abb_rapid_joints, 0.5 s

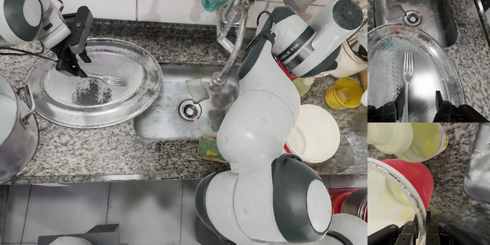R joints -108 -60 97 -121 69 128 126, 616 -372 300, 24 -19 -95, -13 97 -22, 13. L joints 48 27 -47 -113 -1 119 101, 550 275 284, -20 -35 -91, -97 17 15, 50. Camera 181 123 1084, 24 -16 -96, -4 -99 16
T_ROB_R: MoveAbsJ [-108.1,-59.8,97.0,-121.1,68.7,128.4,126.4], vmax, fine, tool0;
T_ROB_R: g_MoveTo 12.9;
T_ROB_L: MoveAbsJ [47.9,26.8,-46.8,-113.1,-0.9,119.4,100.6], vmax, fine, tool0;
T_ROB_L: g_MoveTo 50.1;

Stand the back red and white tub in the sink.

T_ROB_R: MoveAbsJ [-105.6,-51.7,96.7,-122.3,68.2,127.1,102.4], vmax, fine, tool0;
T_ROB_R: g_MoveTo 0.4;
T_ROB_L: g_MoveTo 49.9;
